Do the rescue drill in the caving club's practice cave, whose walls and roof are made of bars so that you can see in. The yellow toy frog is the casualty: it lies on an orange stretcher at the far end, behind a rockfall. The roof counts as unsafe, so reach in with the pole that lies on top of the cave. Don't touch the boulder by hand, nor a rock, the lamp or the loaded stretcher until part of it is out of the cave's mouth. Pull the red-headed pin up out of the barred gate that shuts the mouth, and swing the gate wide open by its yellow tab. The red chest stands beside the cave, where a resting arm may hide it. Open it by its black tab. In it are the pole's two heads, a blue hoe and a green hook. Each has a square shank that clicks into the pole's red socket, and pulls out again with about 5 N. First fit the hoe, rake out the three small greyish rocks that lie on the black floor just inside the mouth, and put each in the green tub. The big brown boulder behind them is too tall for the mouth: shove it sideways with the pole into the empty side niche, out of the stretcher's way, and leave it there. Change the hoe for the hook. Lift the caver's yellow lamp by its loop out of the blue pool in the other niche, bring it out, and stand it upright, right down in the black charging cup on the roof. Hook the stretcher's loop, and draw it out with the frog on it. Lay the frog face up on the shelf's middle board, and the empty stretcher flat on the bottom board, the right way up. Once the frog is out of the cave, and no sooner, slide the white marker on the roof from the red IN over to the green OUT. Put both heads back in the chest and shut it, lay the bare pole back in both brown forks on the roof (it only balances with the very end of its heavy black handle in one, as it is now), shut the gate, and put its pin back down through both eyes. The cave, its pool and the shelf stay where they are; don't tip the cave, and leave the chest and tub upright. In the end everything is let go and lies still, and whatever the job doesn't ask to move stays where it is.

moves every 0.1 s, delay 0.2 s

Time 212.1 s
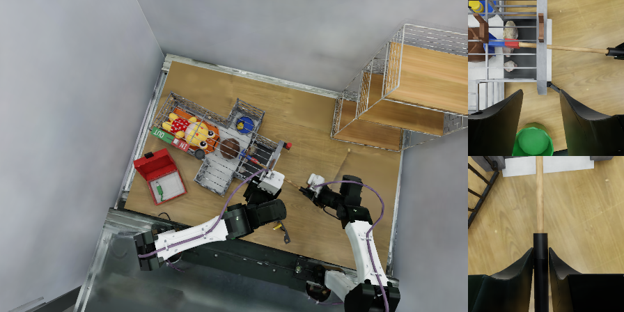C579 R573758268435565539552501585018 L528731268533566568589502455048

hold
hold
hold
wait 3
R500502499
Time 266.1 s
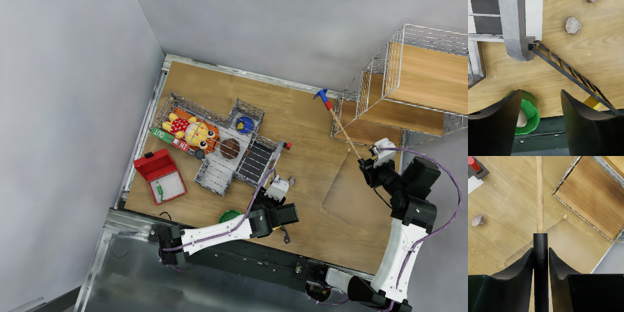C579 R611712286478569569590486542018 L529745254515588545591505459051

L540497522501508495500
L538502522500508495500
L538504522500508495500
L545506527500508495500
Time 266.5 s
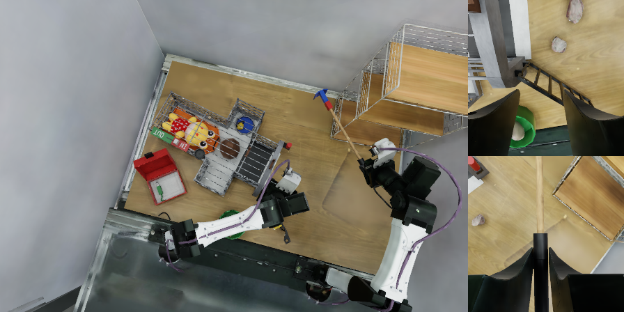C579 R611712286478569569590486542018 L539747261518589543588505452056

L537505521501507495500
L535507520500507496500
L535507520500508496500
L541506525500508495500
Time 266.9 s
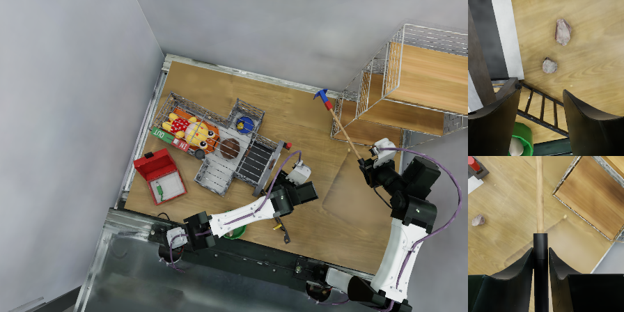C579 R611712286478569569590486542018 L548751268520589541585505447056

L539511526500506495500
L531513521500505496500
L526509516500504496500
L524503512501504495500
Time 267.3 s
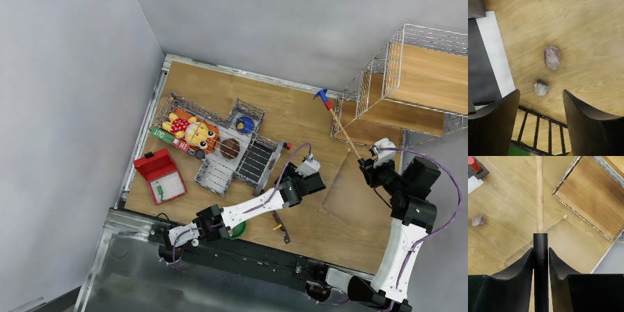C579 R611712286478569569590486542018 L557755274524589540582504443056

L522498510501503495500
L516500507501502496500
L511502504500501496500
L507505502500500497500
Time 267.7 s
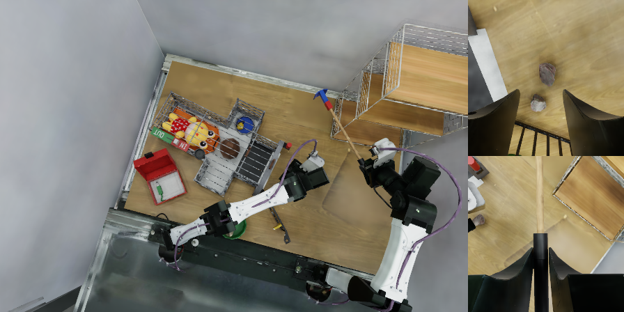C579 R611712286478569569590486542018 L563760278525588539580503440056

L506505502500500497500
L506507502500500497500
L507508502500500496500
L508506502501500496500
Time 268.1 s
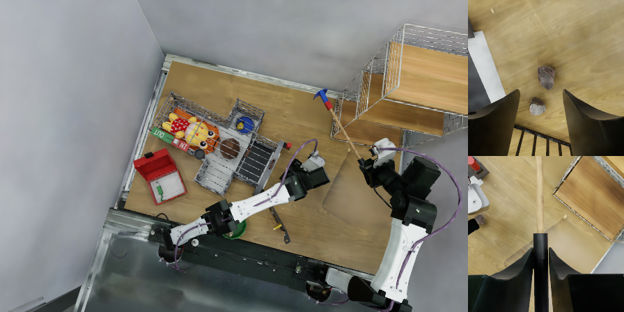C579 R611712286478569569590486542018 L563762279525589539580504440056

L509501502501500495500
L510495503501500495500
L510493503501500495500
L509494503501500495500
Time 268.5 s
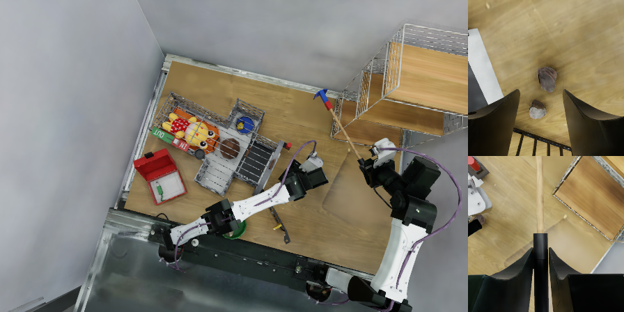C579 R611712286478569569590486542018 L562765278524589538580505440056

L509494503501500495500
L509494503501500495500
L509494503501500495500
L508494503501500495500
L507494502501500496500
L505495501500500497500
